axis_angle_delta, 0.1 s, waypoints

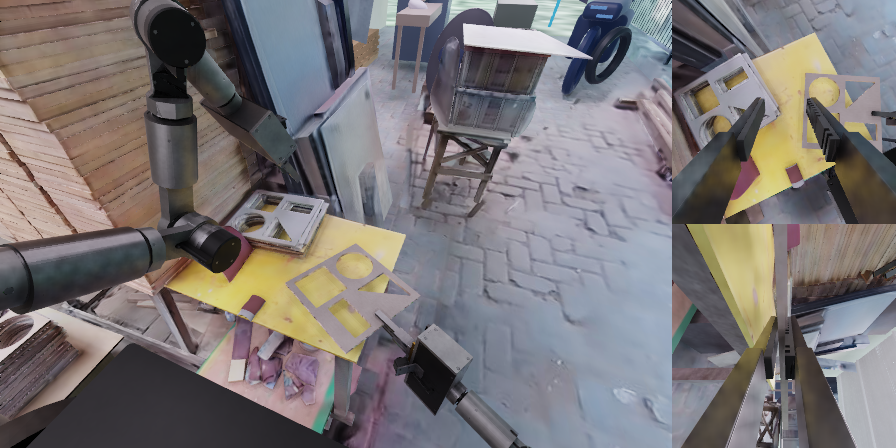R 510 83 34, 50 87 0, 2 0 100, 6. L 595 314 270, 46 -21 -86, -42 -91 0, 35. Base. Head 23 40. Camera 136 22 590, 71 30 -64, 39 -92 0

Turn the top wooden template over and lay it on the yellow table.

right position: -0.1 0.0 -0.4; rotation: 0.20 0.37 0.91 0.1; gripper: 0.0
left position: 0.0 0.0 -0.1; rotation: 0.21 0.58 -0.79 0.1; gripper: 3.4
base: 0.0 0.0 0.0
head: -0.2 -0.2
